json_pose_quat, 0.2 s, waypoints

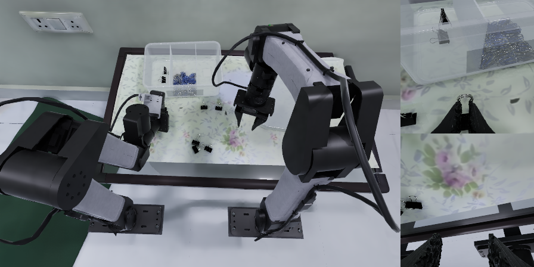R 264 -141 111, -36 9 -93, -30 -95 2, 40. L 355 128 42, 87 -17 -46, -19 -98 0, 9. Camera 6 -13 662, 38 1 -93, 3 -100 0
{"right": {"position": [0.264, -0.141, 0.111], "rotation": [0.017, -0.970, 0.152, 0.187], "gripper": 0.040}, "left": {"position": [0.355, 0.128, 0.042], "rotation": [0.049, 0.851, -0.084, 0.516], "gripper": 0.009}}

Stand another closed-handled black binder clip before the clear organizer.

{"right": {"position": [0.263, -0.141, 0.111], "rotation": [0.015, -0.972, 0.147, 0.182]}, "left": {"position": [0.368, 0.138, 0.050], "rotation": [0.039, 0.808, -0.033, 0.586], "gripper": 0.006}}
